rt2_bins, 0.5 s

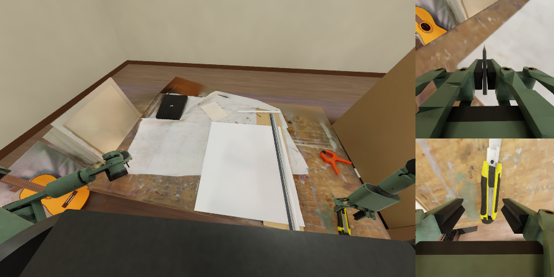R 314 -577 59, -16 6 -99, -33 -94 0, 62. L 507 563 57, 39 42 -82, 73 -68 -1, 6. Base. Head 5 50. Camera 104 4 778, 65 8 -76, 9 -100 -3

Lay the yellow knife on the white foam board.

0 118 124 111 129 128 127 38 128 128 128 128 128 128 250 128 128 127 128 128
